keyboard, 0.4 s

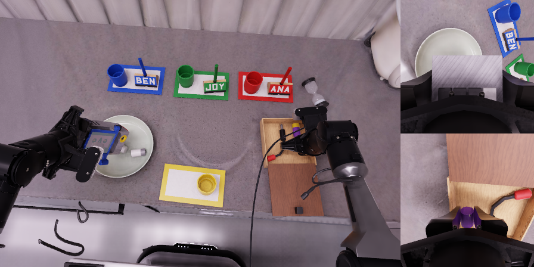R 308 702 224, 13 97 18, -99 14 -3, 21. L -276 562 205, 4 85 52, 46 -48 75, 70. Camera 762, 1 94 35, 100 -1 0

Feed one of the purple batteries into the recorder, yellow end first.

R> d1 r36 w3 i4 q8 l6 x21 L> d40 r14 w14 i7 q2 l9 x41
